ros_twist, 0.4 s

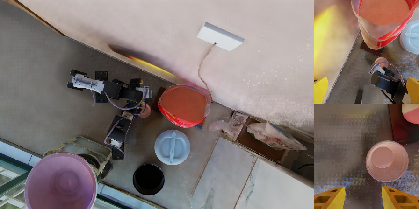R 171 10 198, 19 16 -97, 62 -78 -1, 41. L 253 75 636, 47 -12 -87, -24 -97 0, 94. Camera 313 13 1997, 0 -2 -100, 96 -27 1

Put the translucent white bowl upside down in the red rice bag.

right_twist: {linear: {x: 0.007, y: -0.001, z: -0.124}, angular: {x: 0.01, y: 0.00, z: 0.00}}
right_gripper: {position: 0.040}
left_twist: {linear: {x: 0.000, y: 0.000, z: 0.000}, angular: {x: 0.00, y: 0.00, z: 0.00}}
left_gripper: {position: 0.094}
